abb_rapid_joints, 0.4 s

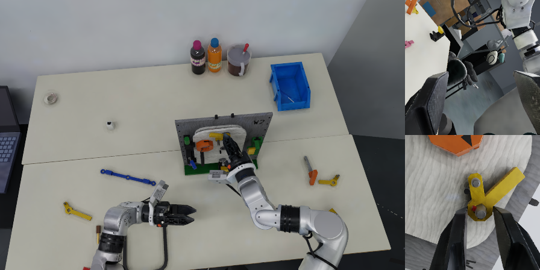R joints -92 -56 85 -23 -21 58 18, 426 -59 272, 96 25 -11, 0 40 92, 23. L joints -46 50 -22 15 -71 66 -72, 252 58 179, -14 -99 2, -54 9 84, 61. Camera 79 22 1017, 44 -2 -90, -8 -100 -2
T_ROB_R: MoveAbsJ [-92.3,-55.6,85.3,-23.3,-20.9,58.3,17.8], vmax, fine, tool0;
T_ROB_R: g_MoveTo 22.7;
T_ROB_L: MoveAbsJ [-46.1,50.3,-22.2,14.7,-71.4,65.7,-72.4], vmax, fine, tool0;
T_ROB_L: g_MoveTo 61.1;

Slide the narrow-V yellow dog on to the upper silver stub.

T_ROB_R: MoveAbsJ [-92.2,-55.6,85.2,-23.1,-20.9,58.3,17.8], vmax, fine, tool0;
T_ROB_R: g_MoveTo 38.3;
T_ROB_L: g_MoveTo 62.1;
